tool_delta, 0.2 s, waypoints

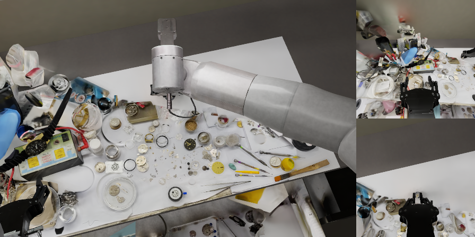R -23 826 435, -2 95 32, 100 1 3, 16. L -303 687 146, -27 58 77, 95 2 32, 70. Camera 847, 0 92 40, 100 0 0

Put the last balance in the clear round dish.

R499501505499500500499 L500500500
